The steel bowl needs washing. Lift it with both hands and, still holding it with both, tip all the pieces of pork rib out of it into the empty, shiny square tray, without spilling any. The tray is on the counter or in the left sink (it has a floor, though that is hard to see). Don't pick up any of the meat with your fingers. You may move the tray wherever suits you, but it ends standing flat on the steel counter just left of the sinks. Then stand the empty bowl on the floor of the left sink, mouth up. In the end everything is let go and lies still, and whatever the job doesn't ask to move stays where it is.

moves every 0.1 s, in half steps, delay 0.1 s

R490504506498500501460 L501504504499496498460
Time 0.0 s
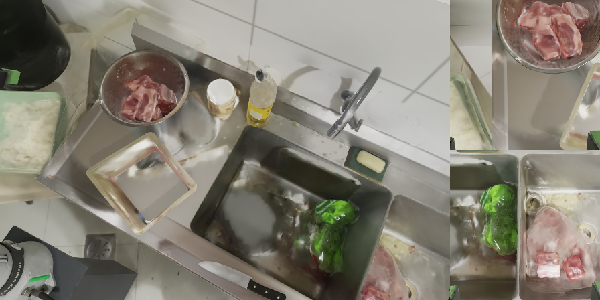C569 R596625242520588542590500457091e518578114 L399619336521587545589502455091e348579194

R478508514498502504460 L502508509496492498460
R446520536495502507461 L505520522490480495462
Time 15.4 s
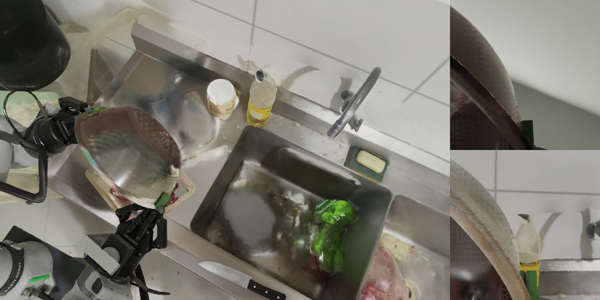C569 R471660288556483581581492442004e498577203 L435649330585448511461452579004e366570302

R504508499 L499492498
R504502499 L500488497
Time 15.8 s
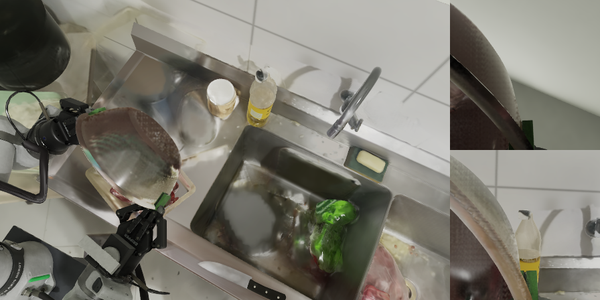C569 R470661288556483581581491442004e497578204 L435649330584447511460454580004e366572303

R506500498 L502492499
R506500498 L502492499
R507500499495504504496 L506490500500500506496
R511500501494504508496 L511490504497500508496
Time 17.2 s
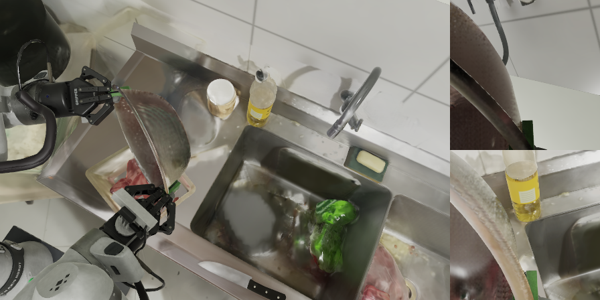C569 R476662294552547572576514436004e522559193 L451647342599507514488471595004e375552256

R537516513462500557496 L564536535460500561496
R536526514462500557496 L565548536460502561496
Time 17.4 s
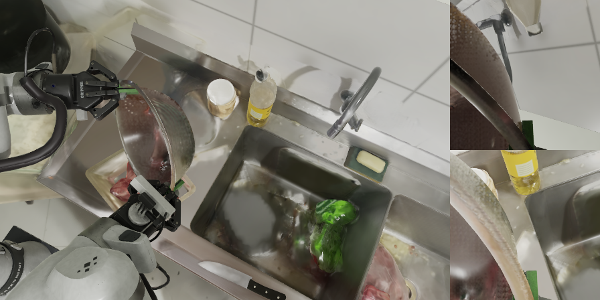C569 R478662295545558567573519435004e526557190 L453649344597520514490477597004e376552251

R535532513462502557496 L563558536460504561496
R536536514462502557496 L565564536459504559496
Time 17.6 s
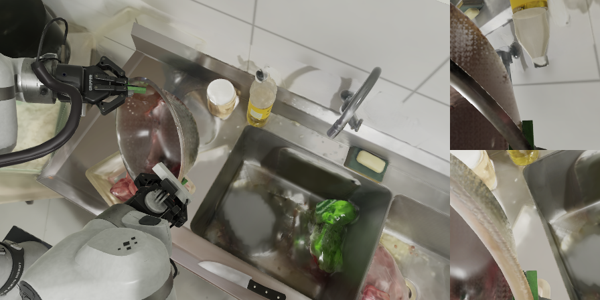C569 R479664296532575558568524431004e531555187 L457653346591541511494488599004e377552249

R536538514463502555496 L567572535457506558496
R537540513463502555496 L570578535459506556496
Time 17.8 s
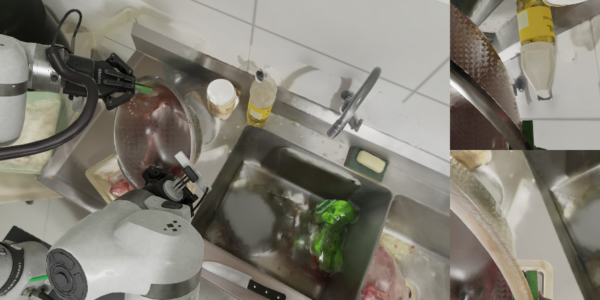C569 R480667297519585550564528428004e534555187 L459657348583556505495497600004e379552252

R543540508465502551496 L577576531461506552540
R552538503468504546496 L585572525464506547540
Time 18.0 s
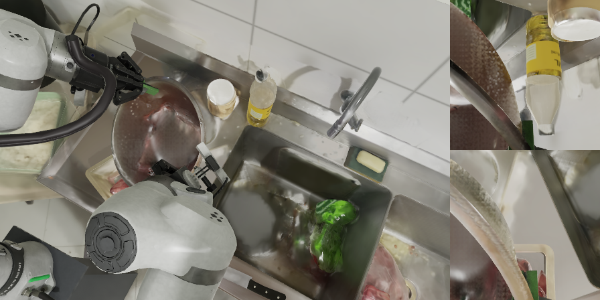C569 R481669298506591540559530425004e535554187 L461662350573569498496507600005e380552258

R569536491476506536496 L590548515470508539540
R569528485483506533496 L590532510476506534531
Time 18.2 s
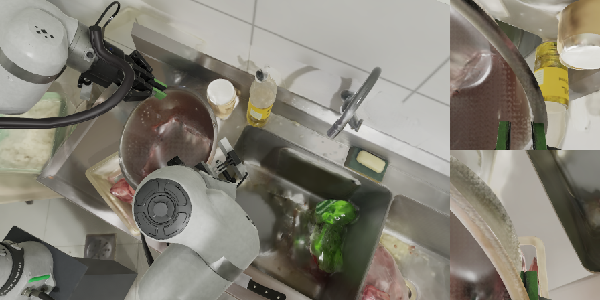C569 R487674297497595530554527420004e537554188 L466664350564576490497515599033e382553264

R581518475494506526496 L598512500482508526517
R595512463499508520496 L607496490487510519500
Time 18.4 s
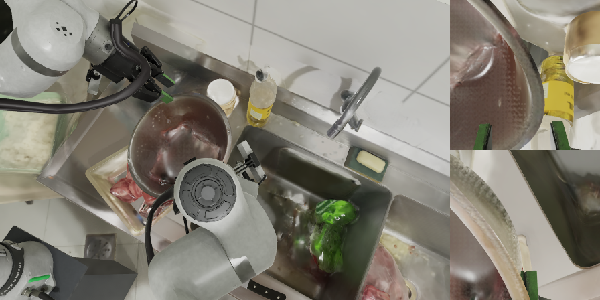C569 R492677295489596526550528418004e538554188 L470664351557581487496519598050e383554267

R614508452500508516496 L615490478487512516500
R626504441502510514496 L618490472489512518500
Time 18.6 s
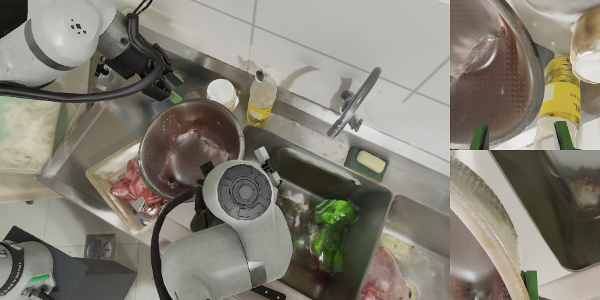C569 R500681293485596524546528416004e539554186 L477662349553583484498521598050e385555269

R632500436502510514496 L602502462490512522500
R634500435503510513496 L585512458491512526500
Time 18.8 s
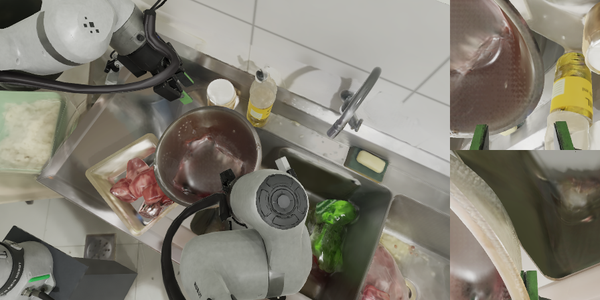C569 R507683289483596523543528414004e540553184 L481660347549585482498522598050e386555270

R630500436502510514496 L547516454492512531500
R627502439502508514496 L515514453493510532500
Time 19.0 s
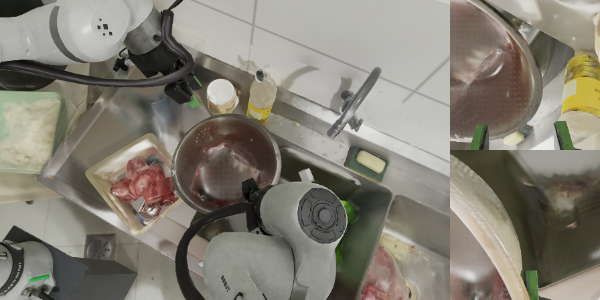C569 R518685285480595522539528413004e543553181 L485659343542589480499523597050e387556271

R615514443500508513496 L478506453494510536500
R602524450500506513496 L451496452497508539500
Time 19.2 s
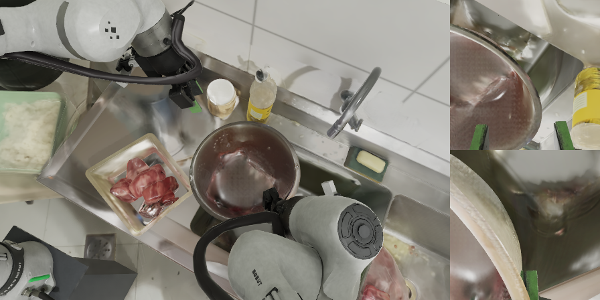C569 R528687280478595522536529411004e545552178 L484659340533592478499524597050e388556271

R578546459502504511496 L430486447500508543500
R559564468501502510496 L419476440502508543500
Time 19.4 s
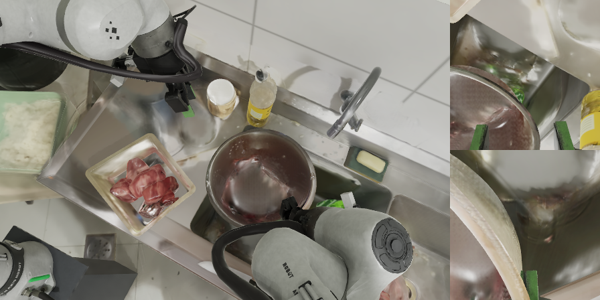C569 R536690276475594522532529410004e547552178 L479659337523594476498525597050e387555270

R535594483 L415472438504508544500
R520622496 L413472435504508544500
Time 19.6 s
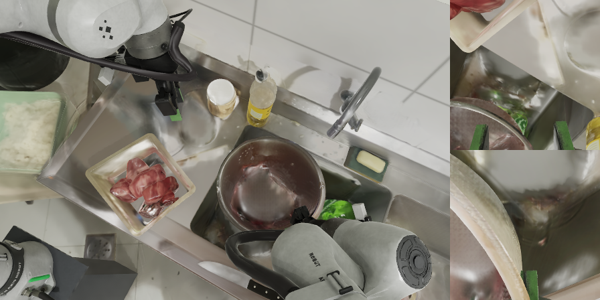C569 R541695272471593523529531410004e548552180 L472656334511596476497525597050e386554266

R509646508 L417480437504510541500
R506662519499496493496 L422486440504510539500
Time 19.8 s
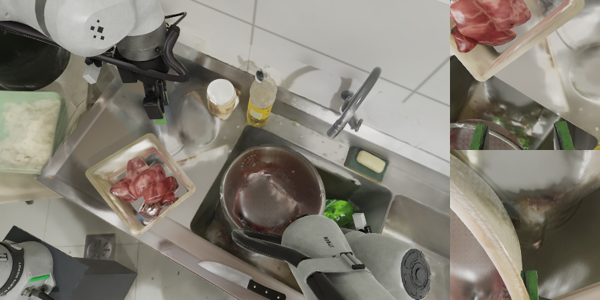C569 R542705269469592524528533410004e545555190 L462652329496597476495523597050e385553261

R507670526498496491496 L433492447503510534500
R505674527498496491496 L443494452502508530500
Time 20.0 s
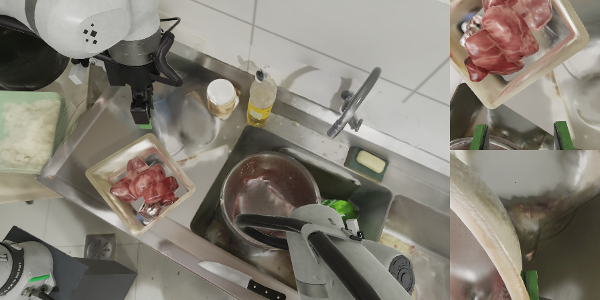C569 R542717268470592523528532410004e541560203 L456650325486596477494522597050e384553258

R505674527499496493496 L460500460502508524500
R505670527 L474502467502508517500
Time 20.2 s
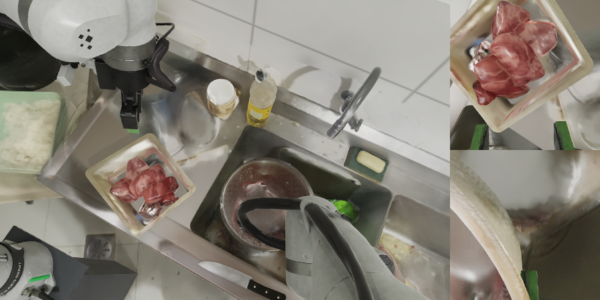C569 R541729268472593522529530409004e537567215 L450649323479595477492522597050e383553256

R505668527 L492508475501508510500
R507664526 L503512482501508504500
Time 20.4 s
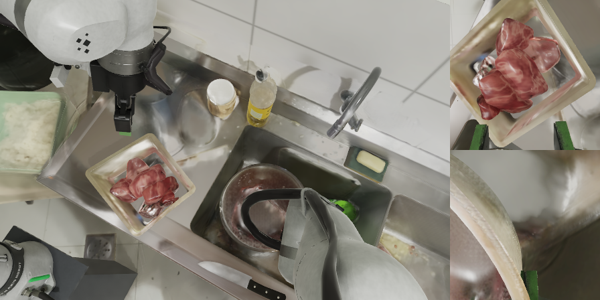C569 R541739268472594522529530409004e535574223 L449648322476594477492521597050e383552255

R507656523 L510514487501506502500
R506648519 L514514488501506502500
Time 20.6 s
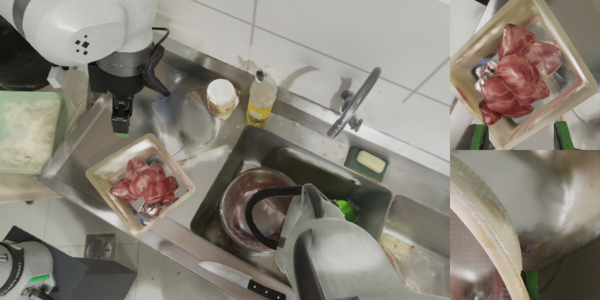C569 R541750269472594522529530409004e533584232 L448648321475594478492521597050e383552254

R506626519 L515514490501506502500
R506608519 L516514488500508500500
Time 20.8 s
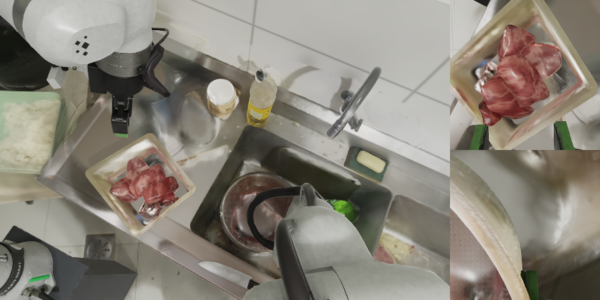C569 R541764269472594521529530409004e532596239 L447648321474594478492521597050e383552254

R506578519 L516512491500506500500
R503556519 L513512497
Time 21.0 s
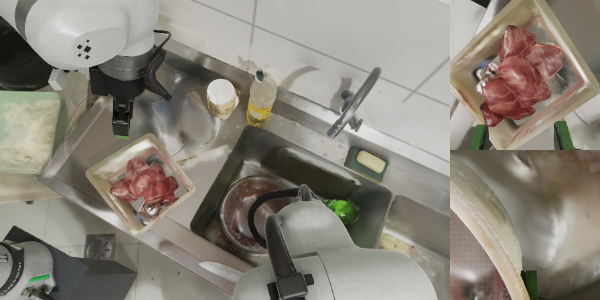C569 R542770269472594521530529409004e531601242 L448648320474594478493521598050e383552254

R502534517 L510510502
R500520516 L507508505
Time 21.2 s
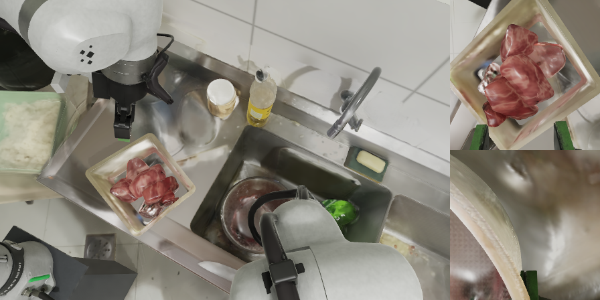C569 R542775269472594521530529409004e530606243 L449649319473594479495521598050e383552254

R502512511 L505506506
R504510507 L504504505
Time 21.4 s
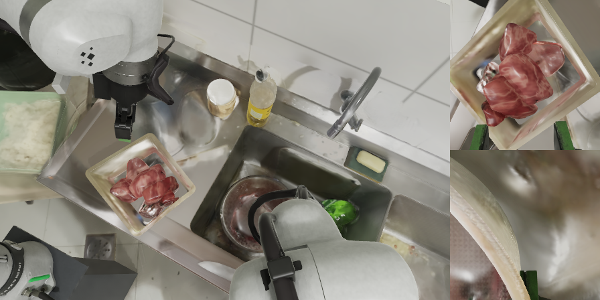C569 R542776270472594522530530409004e530607244 L449649319474594479495520598050e383552254

R504508505 L504502505
R504508502 L503502503
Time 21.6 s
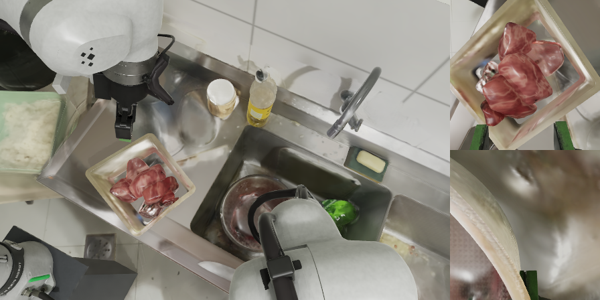C569 R541776271472593522530530409004e530608244 L449649319474594479495520598050e383552254

R504506502 L503502503
R504506502 L503500503
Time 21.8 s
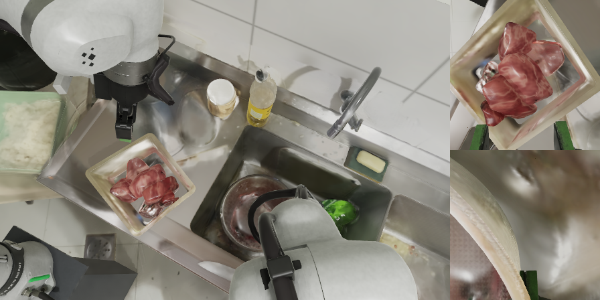C569 R541776271472593522530530409004e530608244 L449650319474594479495520598050e383552254

R504506502 L503498503
R503506500 L503496503
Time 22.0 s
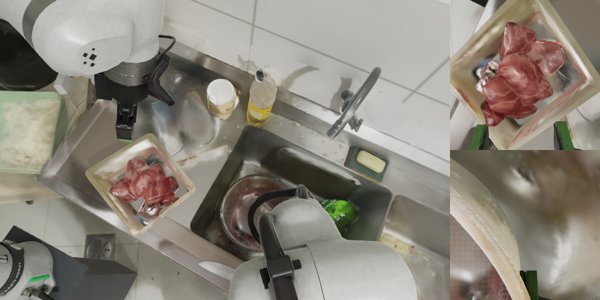C569 R542776271472593522530531410004e530608244 L449650319474594479495521598050e383552254

R503504500 L503494503
L503496503
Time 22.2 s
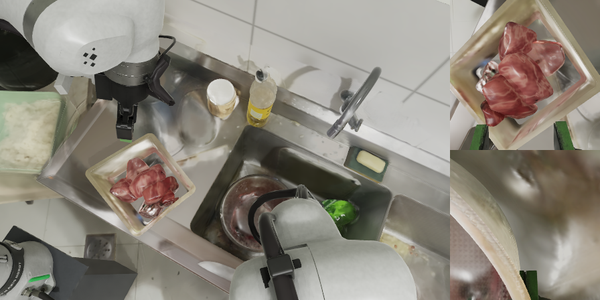C569 R542777271472593522531531410004e531608244 L449650319474594479495521598050e383552255

L500496503
hold
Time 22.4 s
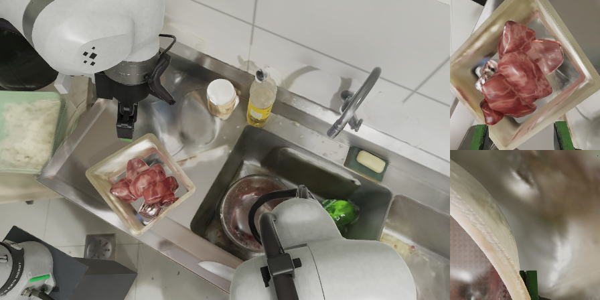C569 R542777271472593522531531410004e531609244 L450650320474594479495520598050e383552255

hold
hold
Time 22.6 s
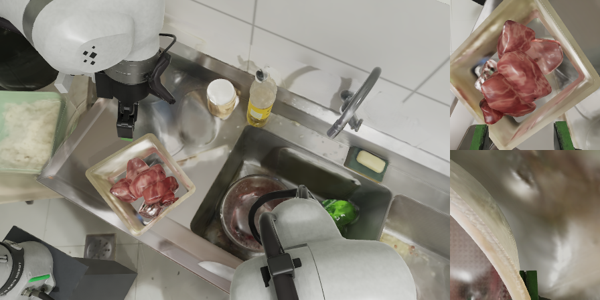C569 R542777271472593522531531410004e531609244 L450650320474594479495520598050e383552255

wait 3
R503496500500502500540
R503494500500502500540
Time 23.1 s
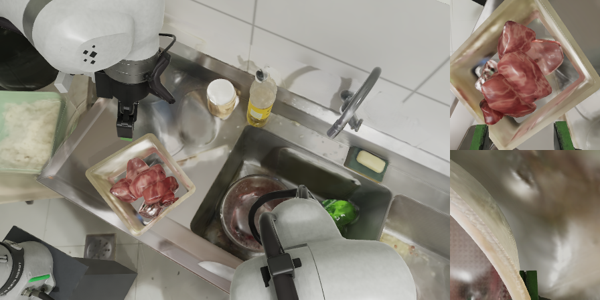C569 R542777271472593522531531410004e531609244 L450650320474594479495521598050e383552255

R504490499500502500540
R503488497498500501531
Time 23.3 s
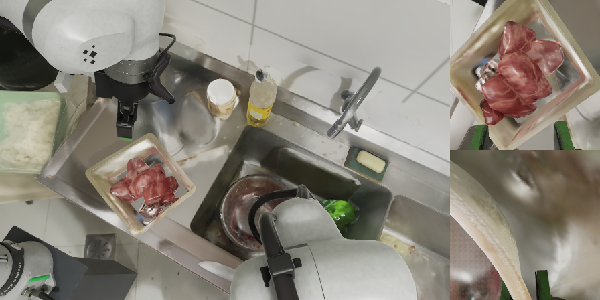C569 R542777271472593523531531410033e531609244 L449650320474594478495521598050e383552255

R506470492498500501517
R508454488498500501506
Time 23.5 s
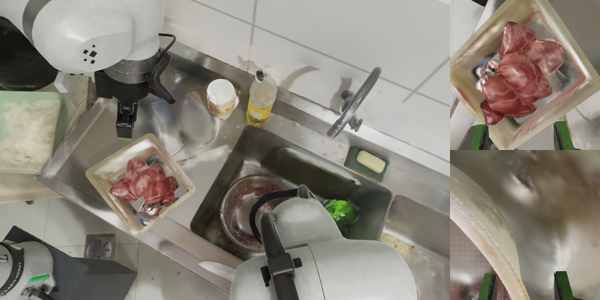C569 R543777271473593523531531410050e531608244 L449650320474594478495521598050e383552255

R513422481
R515394474
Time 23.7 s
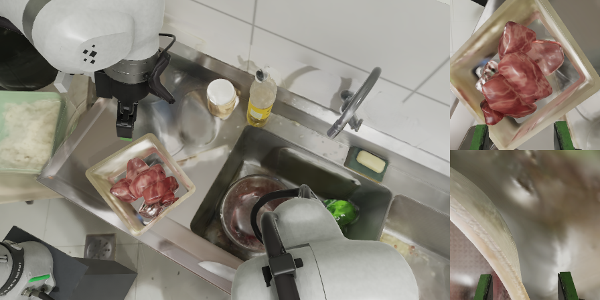C569 R544776271473593523530531410051e531607244 L449650320474594478495521598050e383552255

R512362471
R508342472
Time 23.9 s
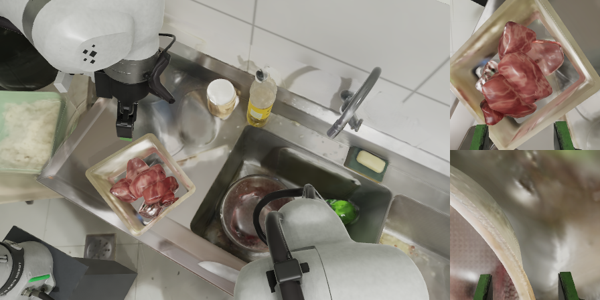C569 R546769271474594524530531410051e533601242 L449650320474594478495521598050e383552255

R499318474
R493302477
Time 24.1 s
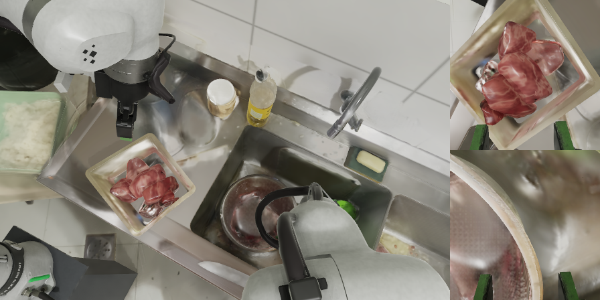C569 R547762270474594524531531410051e534595239 L449650320474594478495521598050e383552255

R488286476
R485278476
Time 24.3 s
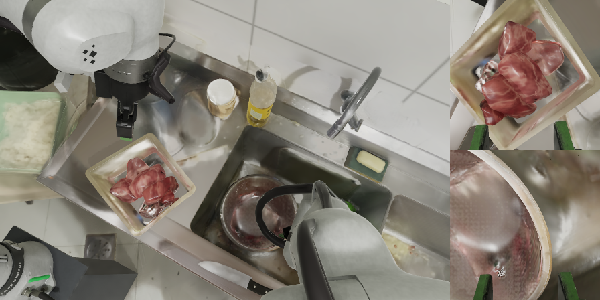C569 R548747271474594523531530410051e537581230 L449650320474594478495521598050e383552255

R483276475
R484278472
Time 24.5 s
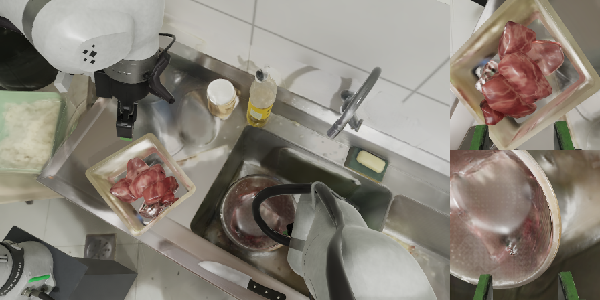C569 R548736271473594522531530410051e538573222 L449650320474594478495521598050e383552255

R485302471
R487326469
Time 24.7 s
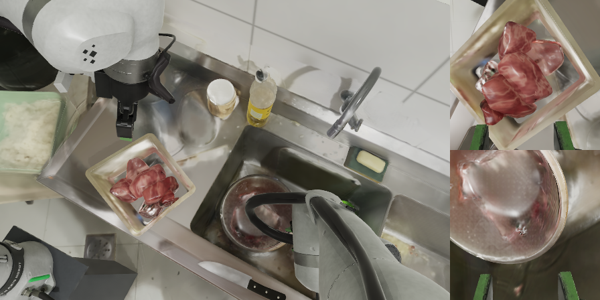C569 R548721271473594521531529410051e541563209 L449650320474594478495521598050e383552255

R491372468
R494408471
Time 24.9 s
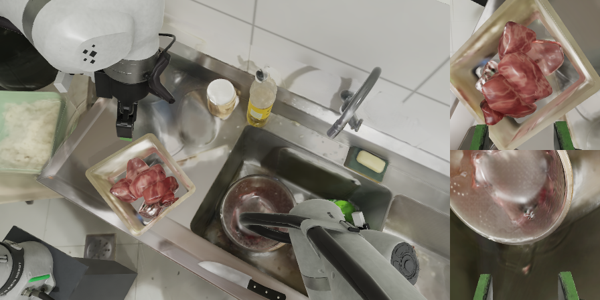C569 R547709271472594522531530410051e544557196 L449650320474594478495521598050e383552255

R496448474
R496474480
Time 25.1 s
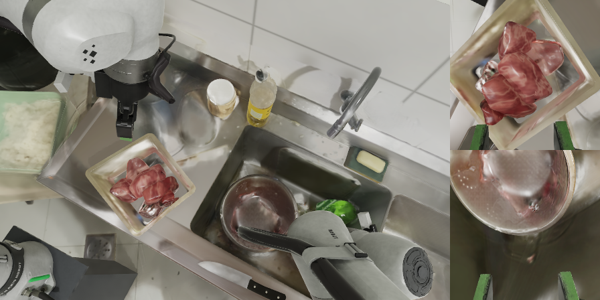C569 R547702270472593524530532410051e547554186 L449650320474594478495521598050e383552255

R496488483
R495494488
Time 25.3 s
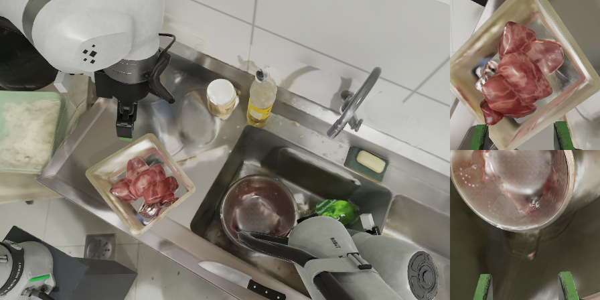C569 R547701269472593524530532410051e547553184 L449650320474594478495521598050e383552255

R497494490
R495492491
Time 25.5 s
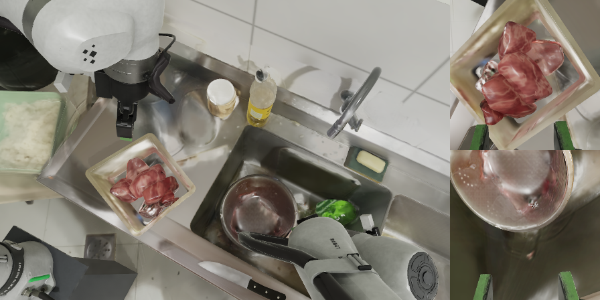C569 R547701269472593523530531410051e547553184 L449650320474594478495521598050e383552255

R495492491
R496492493
